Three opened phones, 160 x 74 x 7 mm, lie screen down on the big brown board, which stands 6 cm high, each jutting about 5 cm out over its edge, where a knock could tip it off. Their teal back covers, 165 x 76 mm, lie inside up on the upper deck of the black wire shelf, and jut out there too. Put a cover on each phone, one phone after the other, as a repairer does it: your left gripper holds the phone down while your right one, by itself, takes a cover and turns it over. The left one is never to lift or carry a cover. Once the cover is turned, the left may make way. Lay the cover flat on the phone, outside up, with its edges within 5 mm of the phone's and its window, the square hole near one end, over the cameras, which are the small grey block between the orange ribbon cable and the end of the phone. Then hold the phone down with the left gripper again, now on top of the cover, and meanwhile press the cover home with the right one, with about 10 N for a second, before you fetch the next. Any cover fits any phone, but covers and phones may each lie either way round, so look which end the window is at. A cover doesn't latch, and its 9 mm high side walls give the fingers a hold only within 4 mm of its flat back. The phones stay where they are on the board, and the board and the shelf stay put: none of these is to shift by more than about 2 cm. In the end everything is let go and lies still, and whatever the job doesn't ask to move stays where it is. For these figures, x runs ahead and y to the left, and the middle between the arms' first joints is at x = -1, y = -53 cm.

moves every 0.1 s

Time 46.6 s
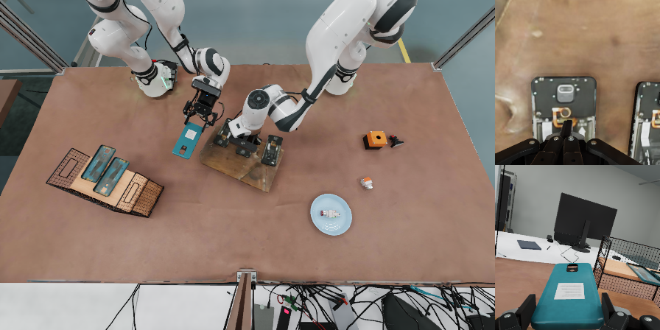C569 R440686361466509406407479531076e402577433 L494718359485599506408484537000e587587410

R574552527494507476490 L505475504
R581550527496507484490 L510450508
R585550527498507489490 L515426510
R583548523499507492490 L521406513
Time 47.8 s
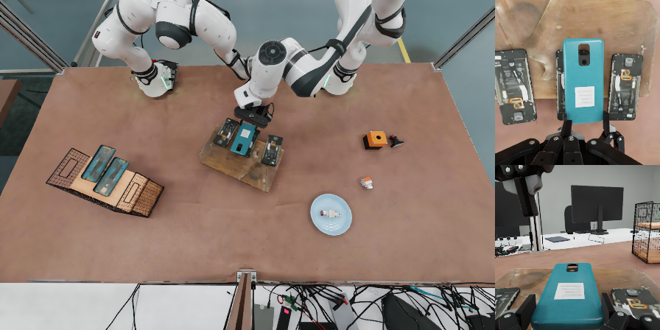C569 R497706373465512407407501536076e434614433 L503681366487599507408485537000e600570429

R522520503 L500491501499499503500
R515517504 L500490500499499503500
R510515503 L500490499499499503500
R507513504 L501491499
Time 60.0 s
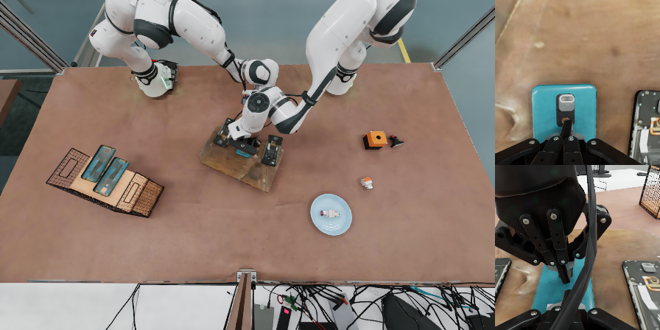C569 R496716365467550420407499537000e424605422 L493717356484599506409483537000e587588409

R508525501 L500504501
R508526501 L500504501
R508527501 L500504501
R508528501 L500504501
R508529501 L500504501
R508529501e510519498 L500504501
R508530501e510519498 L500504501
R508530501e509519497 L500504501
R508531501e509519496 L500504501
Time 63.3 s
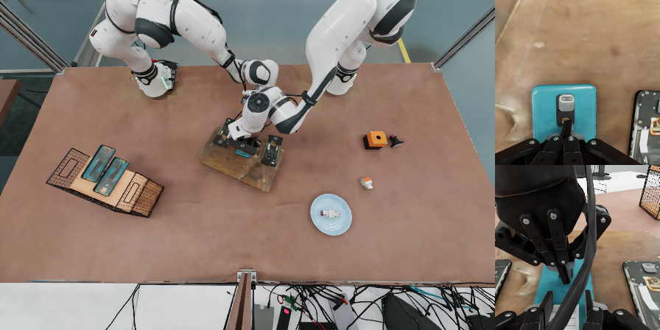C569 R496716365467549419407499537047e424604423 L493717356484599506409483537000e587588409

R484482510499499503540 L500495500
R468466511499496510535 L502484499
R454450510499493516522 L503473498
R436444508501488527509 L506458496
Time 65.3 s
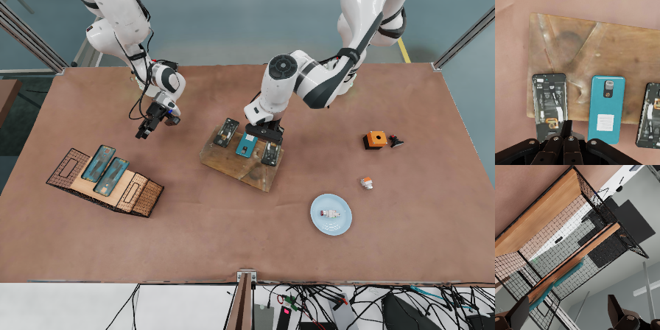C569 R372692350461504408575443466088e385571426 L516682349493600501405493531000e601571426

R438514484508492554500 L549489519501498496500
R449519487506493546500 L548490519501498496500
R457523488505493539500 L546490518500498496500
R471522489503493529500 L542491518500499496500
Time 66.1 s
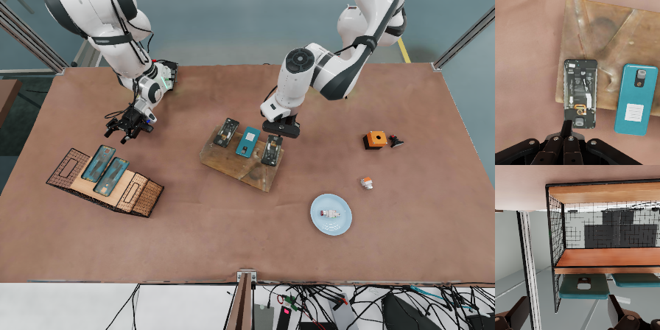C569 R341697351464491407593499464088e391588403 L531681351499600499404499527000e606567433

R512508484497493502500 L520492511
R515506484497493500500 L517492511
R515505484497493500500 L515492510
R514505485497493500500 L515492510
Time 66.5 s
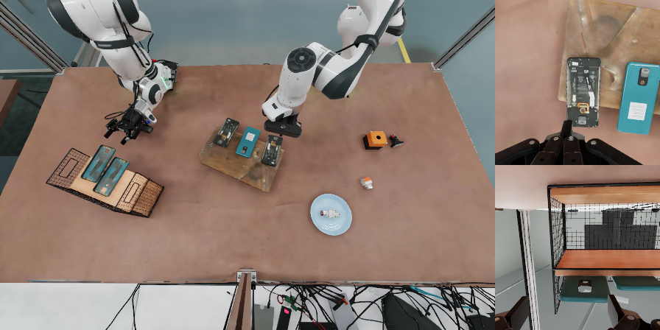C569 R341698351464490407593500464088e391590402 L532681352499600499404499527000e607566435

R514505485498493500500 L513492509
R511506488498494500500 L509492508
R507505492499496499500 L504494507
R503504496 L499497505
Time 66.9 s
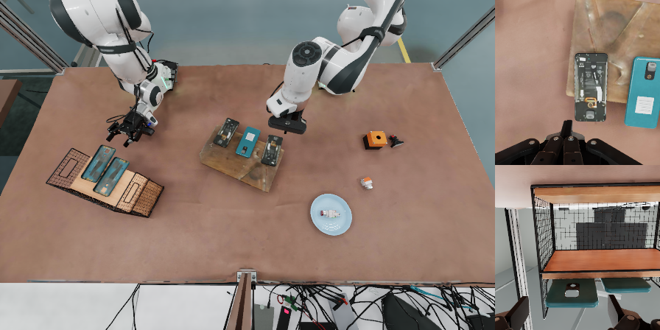C569 R344699347469488406595500469088e392592400 L536679354501600498404501528000e609565438

R501501499 L496501503
L495503501
R500497501 L496503499
R500497501 L497502498
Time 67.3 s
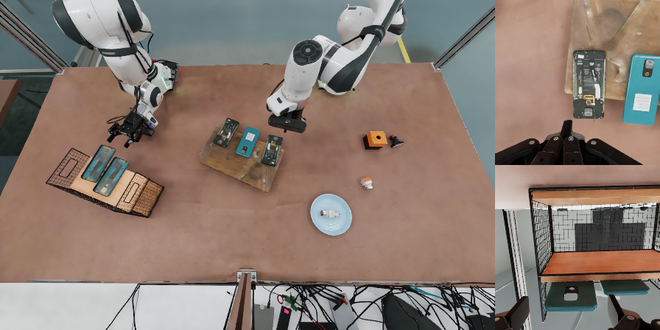C569 R344700347470488405595499470088e392593399 L536678355500600499404500528000e609565439

R500497501 L497502498
R500497501 L497502498
R501497501 L497502498
R501497501 L497502498
R501497501 L497502498
R501497501 L497501497
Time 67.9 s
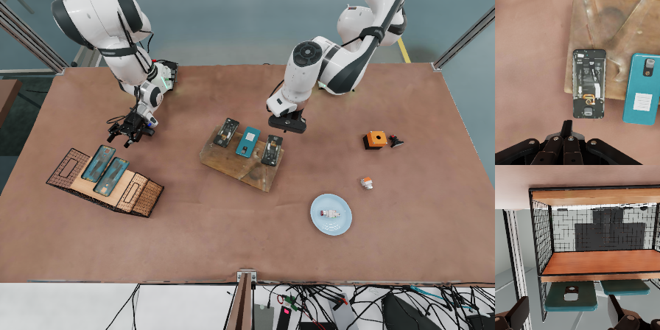C569 R344700347470488405595499470088e392593399 L536679355500600500404500528000e609565438

R501497501 L497499497
R501497501 L497499497
R501497501 L498499498
R501497501
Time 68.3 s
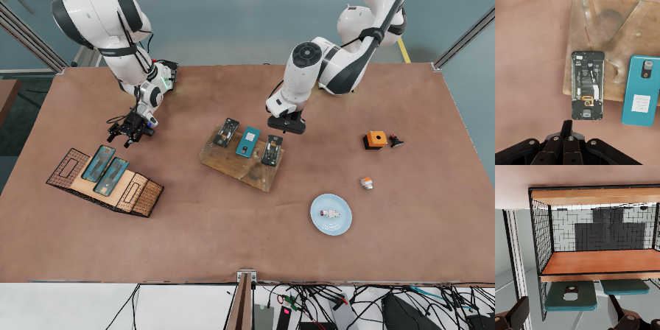C569 R344700347470488405595499470088e392593399 L535679354499600500404500528000e608565438

R500498501
hold
hold
hold
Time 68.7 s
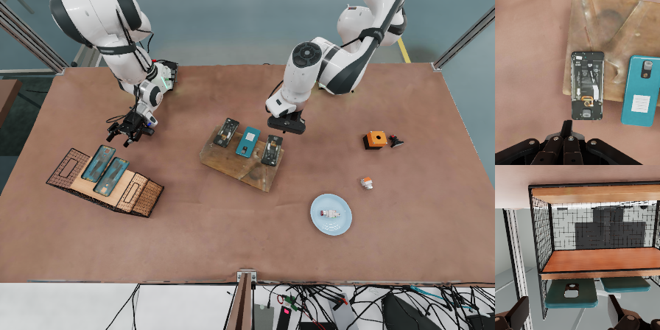C569 R344699347470488405595499470088e392592400 L535679354499600500404499528000e608565437

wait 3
R500501499 L497508498
R500500499 L493517495
R500498499 L485537489
R499496498 L476554483
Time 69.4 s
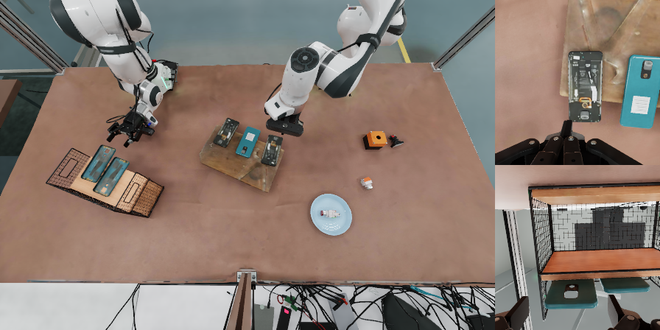C569 R344699347470489405595498470088e392592400 L533684354499600501404499528000e607567434

R499494497500499501500 L472568479
R498492497 L470575478
R498491497 L475569481
R498490496500499502500 L482561484
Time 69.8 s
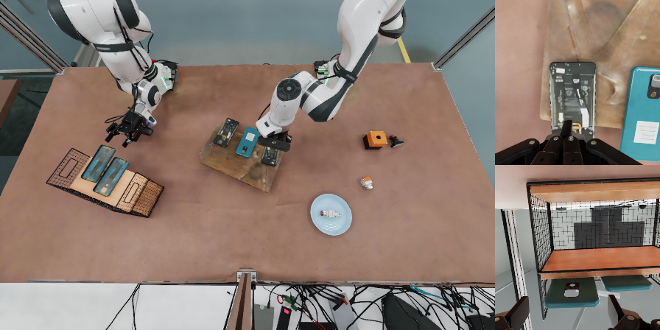C569 R343698346471488405596498471088e391591401 L526704350498600502404497528000e601574420

R498491494 L490544487498499498500
R498492492500498502500e501491509 L496530490497499498500
R497493489e502493508 L498517492496499498500
R498495487 L500510493495499498500
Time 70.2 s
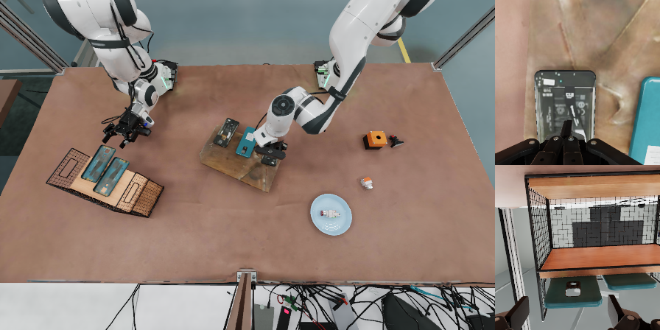C569 R342696344472488405596498472088e390589402 L524715348498600504404497528000e597580413

R498496484 L500506494495500498500
R498497481 L500505495496500498500
R498497480 L501505496496500498500
R498498480 L501506496496500498500
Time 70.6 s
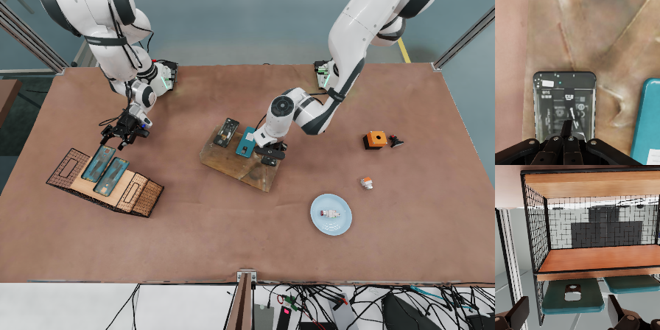C569 R341695341473489404596498473088e389588403 L524716348498600503404497528000e597581412

R498498482 L501507495496500498500
R499499485 L501507495496500498500
R499499488 L501507495496500498500
R500499490 L500507496496500498500
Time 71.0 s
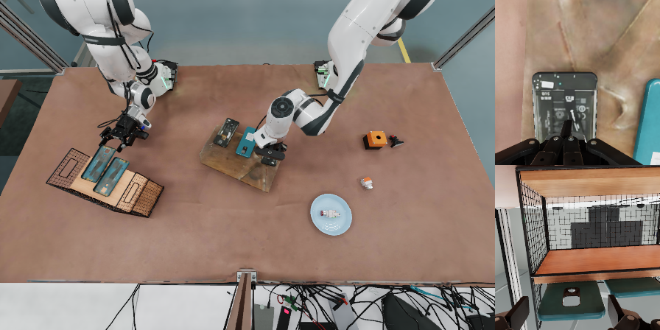C569 R341695339473489404596498473088e388587403 L524718348498600503404497528000e596581412

R500499491 L500506496496499498500
R500499492 L500505496496499498500
R500499492e507502502 L500505496496500498500
R500499493e507502502 L500505496496500498500
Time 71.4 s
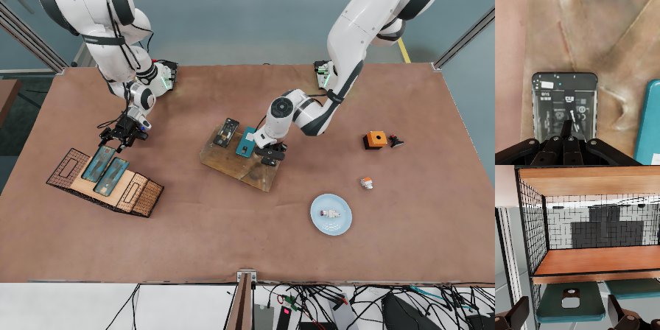C569 R341695337473488404596499473088e388587403 L524718348498600503404498528000e596581412

R500500495 L500505496496500498500
R501501498 L500505497497500498500
L501504498
R499502502 L502504499
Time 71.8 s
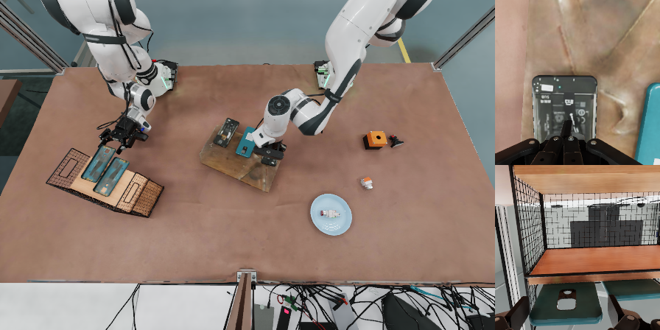C569 R341694336473488404596499473088e389587403 L524718347500600500404500528000e595581412

R498502502 L502504499
R498502502 L502504499
R498502502 L502504499
R499502502 L502504500
R499502502 L502504500
R499502502 L502504500
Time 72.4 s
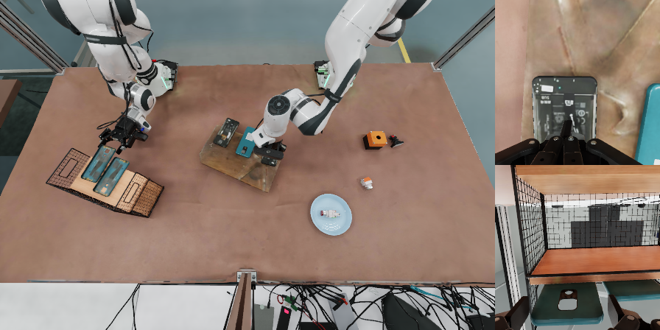C569 R341695336473488404596500473088e390588403 L524718347500600500404500528000e595581412

L502504500
L502504500
L502504500
L502504500
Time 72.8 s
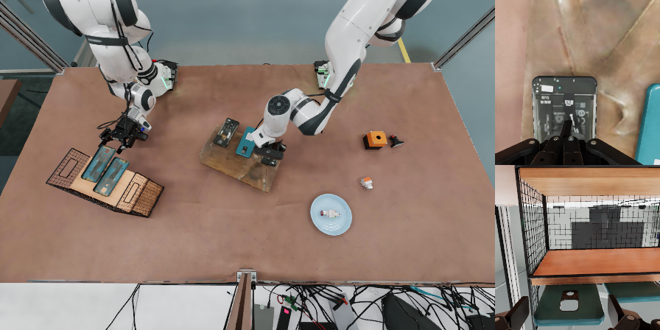C569 R341695337473488405596500472088e390588403 L524718347500600500404500528000e595581412

R500499499 L502504500
L502504500
L502504500
L502504500
R500499500500500499460 L502504500
R500499500500500500460 L502504500
R500500500500500500460 L502504500
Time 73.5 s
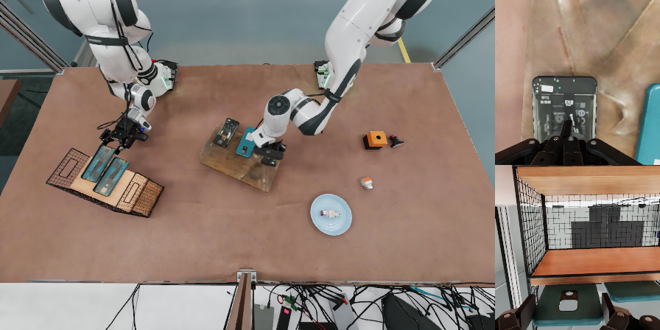C569 R341695337473488405596500473076e390588403 L524718347500600500404500528000e595581412

R500500500500500500460 L502504500
R500500500500500500460 L502504500
R500500500500500500460 L502504500
L502504500
L502504500
L502504500
L502504500
L502504500
L502504500
R500497500 L502504500
R500495500 L502504500
R502491500 L502504500
R504486501 L502504500
R512480502 L502504500
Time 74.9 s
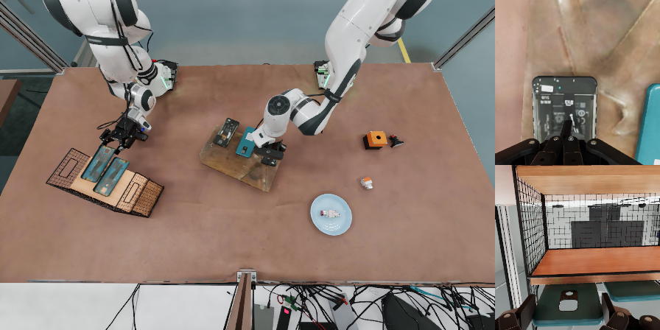C569 R341695336473488405596500473076e390588404 L524718347500600500404500528000e595581412

R519474503 L502504500
R531469507501500498490 L502504500
R540467514502501496490 L502504500
R551468524501501492490 L502504500
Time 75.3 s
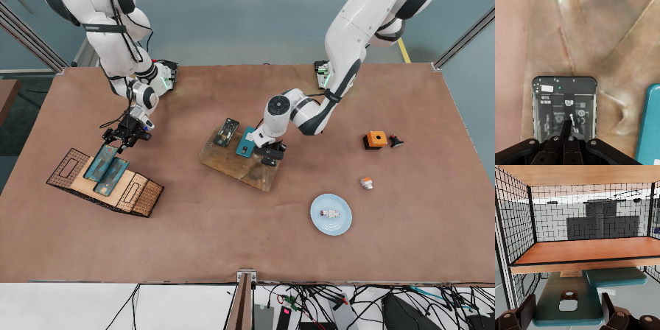C569 R349690336473487405596497474076e390582410 L524718347500600500404500528000e595581412

R559469531501500490490 L502504500
R564472537500499486490 L502504500
R565475541499498483490 L502504500
R565477540497497477490 L502504500
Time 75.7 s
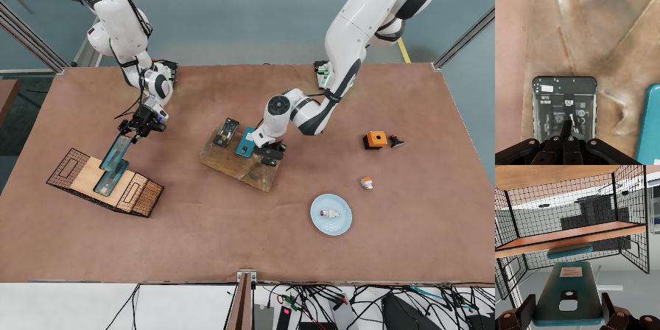C569 R368684345472488405595483474076e390574424 L524718347500600500404500528000e595581412

R565480539495496471490 L502504500
R564482532494495463490 L502504500
R565484526492495456490 L502504500
R566486515491496448490 L502504500
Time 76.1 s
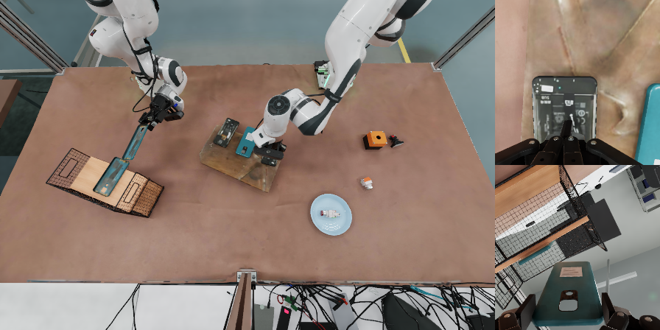C569 R387680356473490404583447482076e391570435 L524718347500600500404500528000e595581412

R567488508489496442490 L502504500
R568491504489497438490 L502504500
R568493502488497436490 L502504500
R569496501488498434490 L502504500
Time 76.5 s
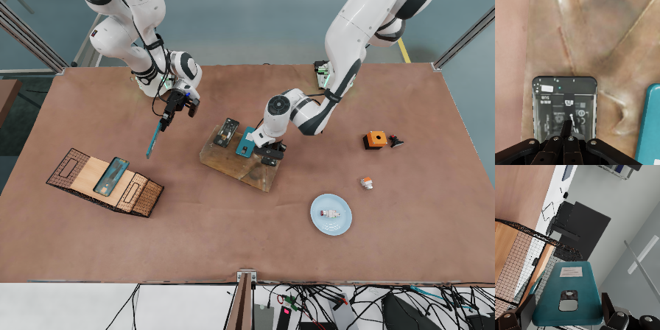C569 R407679358472495404536407495076e391569440 L524718347500600500404500528000e595581412

R570498501488498434490 L502504500
R571503501488499434490 L502504500
R572507501487500435490 L502504500
R572513501487501435490 L502504500
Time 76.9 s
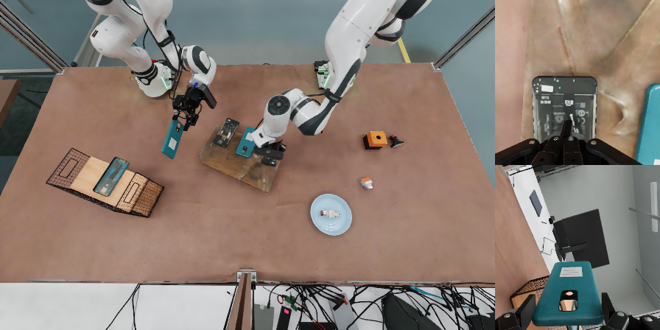C569 R427678359472501404467406509076e394570441 L524718347500600500404500528000e595581412

R573519501488502435490 L502504500
R574523500488503437490 L502504500
R574525499489504438490 L502504500
R576528499490505444490 L502504500
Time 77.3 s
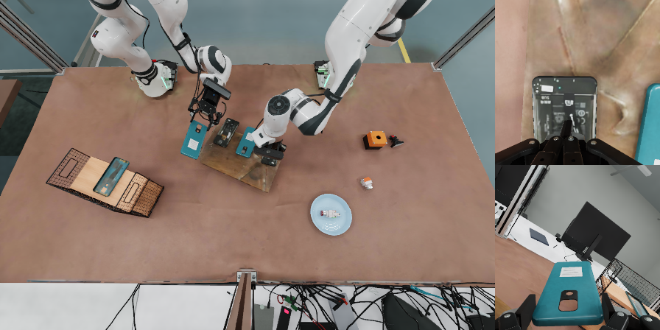C569 R447683360473506404417448520076e403576438 L524718347500600500404500528000e595581412

R577531500491505450490 L502504500
R580533500493504460490 L503498500
R581534501494504468490 L504492501
R584533501496503479490 L508474504
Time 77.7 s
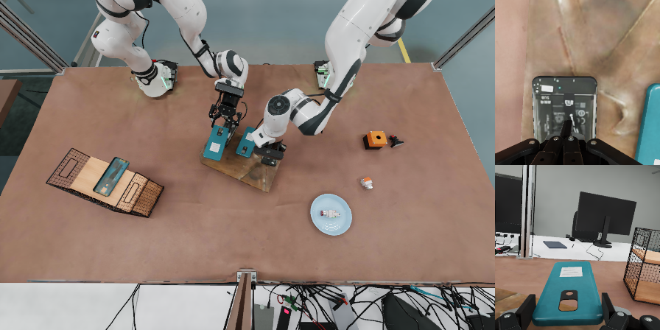C569 R469693362474512404404488524076e416587435 L524718347500600499404500528000e595581413

R586532501497503486490 L513455507
R588528500497503491490 L520430512
R589525499498503494490 L529411519
R586521498498502496490 L534404526
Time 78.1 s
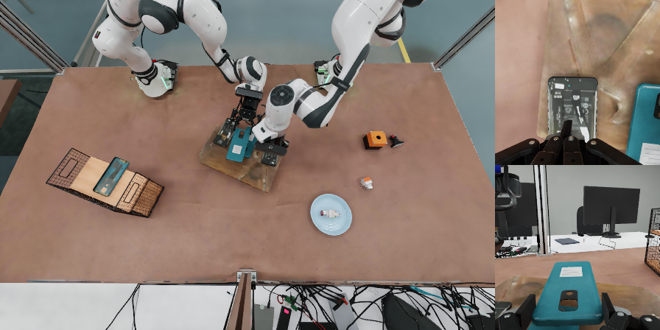C569 R492702364474513404403499526076e429604434 L526703346501600498404501527000e599576419

R583517497499502498490 L537406531
R576512495 L533426531503501501500
R572508494 L528445529503501501500
R564504493 L520469525504501501500
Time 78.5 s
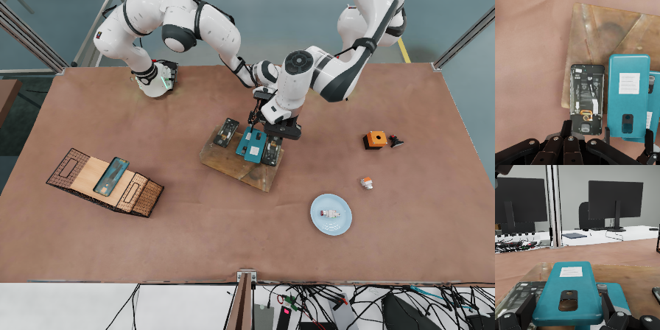C569 R512709366473514405404501528076e437623436 L533681349501600496403502526000e606567433

R558501492 L513486521504502501500
R550498491497499501490 L508495518504502501500
R545495491497499501490 L506497517505502501500
R537492491496498501490 L506496515504501501500
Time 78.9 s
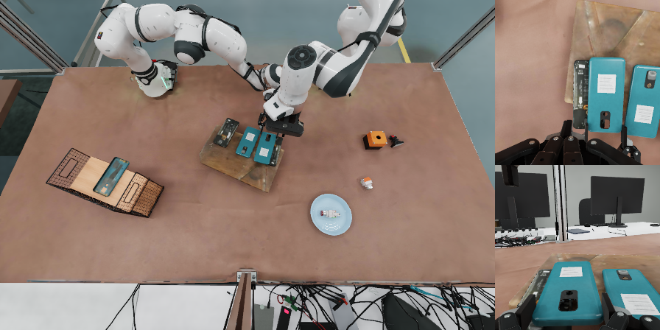C569 R522714366471516406404501529076e440638440 L534680351501600497404502526000e607566435

R532488491496498502490 L505495514504501502500
R525485491496497502490 L506494512503501501500
R520482491496497502490 L506493509
R517481492496497502490 L505494506
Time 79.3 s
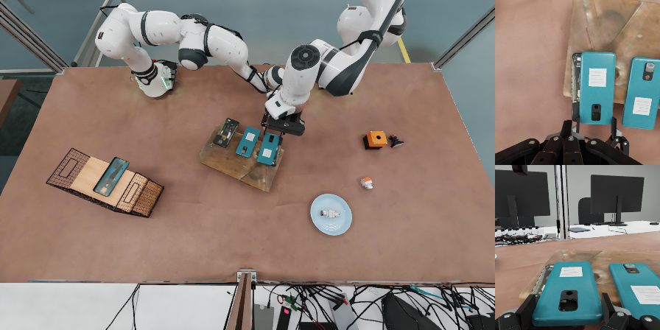C569 R526716366470516406405501531076e441647442 L535680354500600500404500527000e608565437

R516479492496496502490 L502496504
R515479492496496502490
R515479493496496502490
R512483494497497501490 L499502499
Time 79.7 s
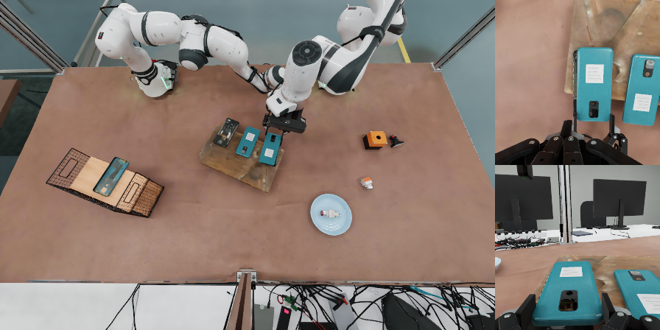C569 R528712365471513405404500529076e441648442 L536678355500600500404500528000e609565438

R508490497498498501490 L498502498
R505496498 L498502498
R502501499 L498501498
R501503500 L498501498
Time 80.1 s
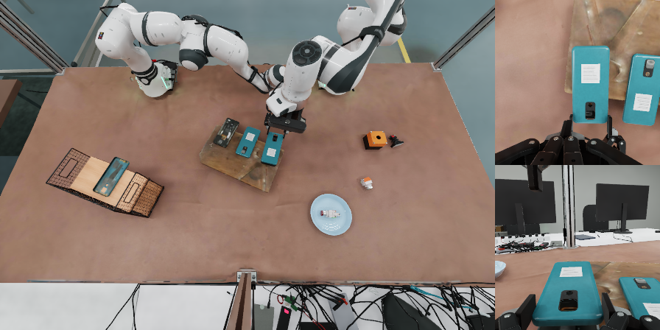C569 R530710364472512405404500528076e441648442 L536679355500600500404500528000e609565438

R500502500 L498501498
L498501498
L498501498
L498501498
L498501498
L498501498
L498501498
L498501497
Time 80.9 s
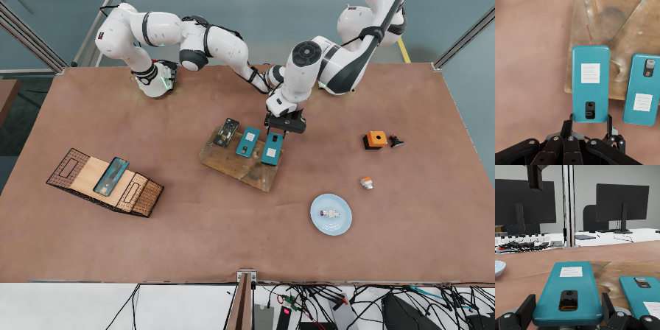C569 R530710364472511405404500528076e441649443 L536679355500600500404500528000e609565438

L498500497
L498500498
hold
hold
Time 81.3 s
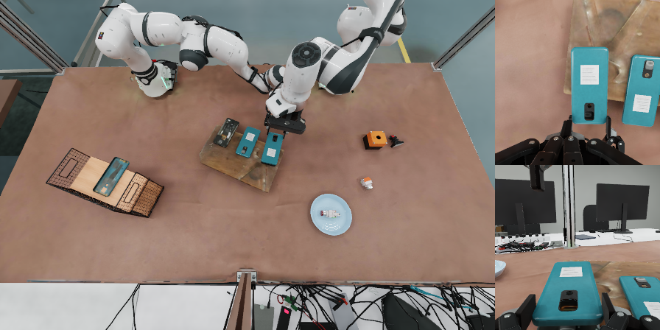C569 R530711364473512404404500527076e441649443 L535679354500600500404500527000e608565438

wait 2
R500501500
R500502500
R500505501
R500508501
R499511502
R499515502
R499517502
R500517502
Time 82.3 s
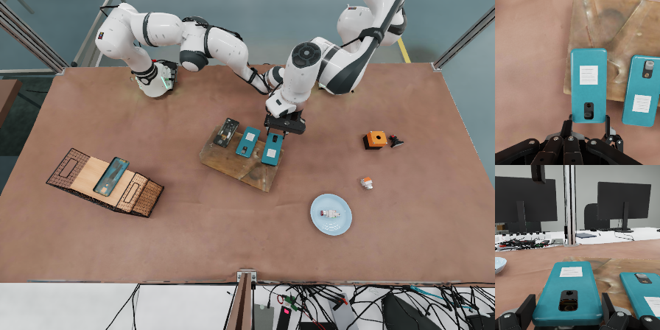C569 R530713364473512404404499527076e441650443 L535679354500600500404500527000e608565438

R500515502
R500513501
R500510501e497526507
R501507500e497524507
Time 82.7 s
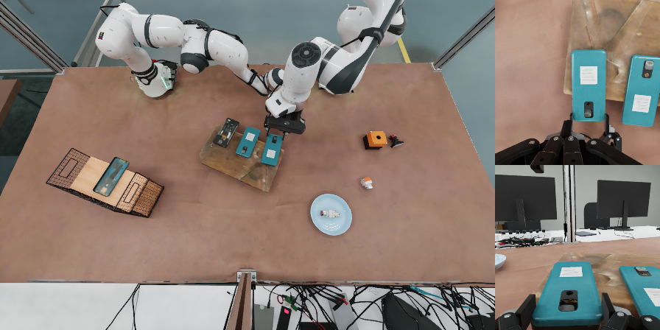C569 R530716365473512404404500527076e441653443 L535679354500600500404500528000e608565438

R501505500e498521506
R500505501e498520506
R499506501e498518505
R499506501e498517505
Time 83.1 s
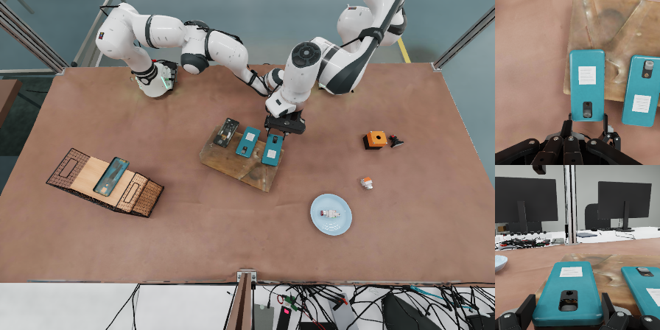C569 R530716365474511404404500526076e440655444 L535679354500600500404500528000e608565438

R498506501e498516505
R498505501
R498503501e499510503
Re499506501
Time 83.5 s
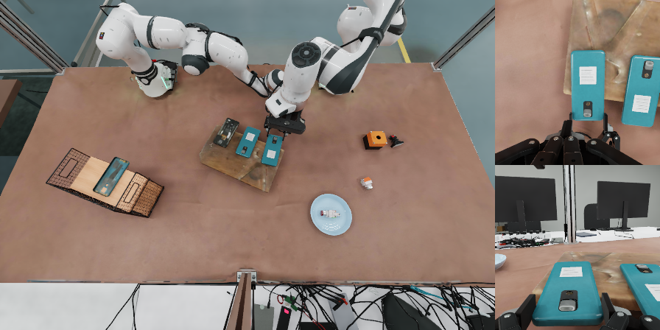C569 R530717365473511404404500527076e440657445 L535679354500600500404500527000e608565438

Re499504500
Re499503500
Re499503500
Re499503500
Re499503500
R498500500e499503500
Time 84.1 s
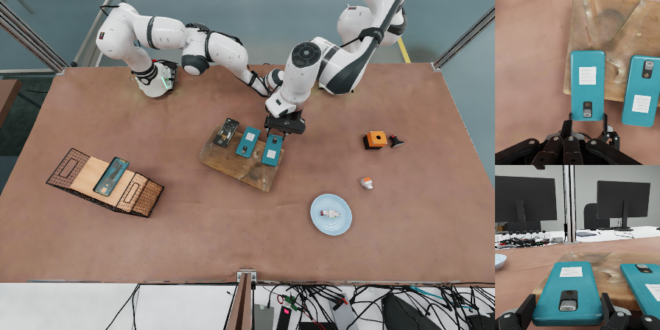C569 R530717365473512404404500527076e440658445 L535679354500600500404500527000e608565438

R498499500e499503501
R498498499500502500490e499505501
R498498500e499507502
R498498500
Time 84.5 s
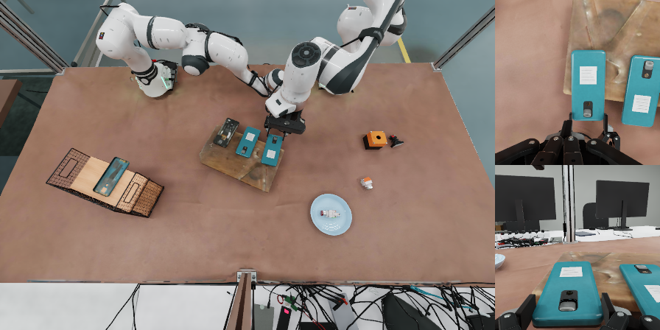C569 R530717365472512405404500528076e440658445 L535679354500600500404500527000e608565438

R498501501
R498503501
R499504501e498515504
R499503501e498515504
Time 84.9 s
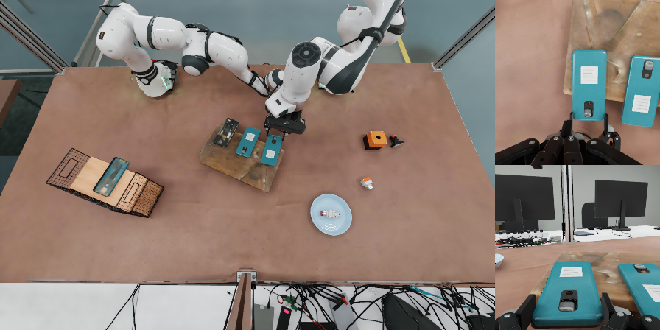C569 R529717365472512405404500529076e440658445 L535679354500600500404500527000e608565438

Re498514504
Re498513504
Re498513504
R500501501499501500514e498513504 L497508496
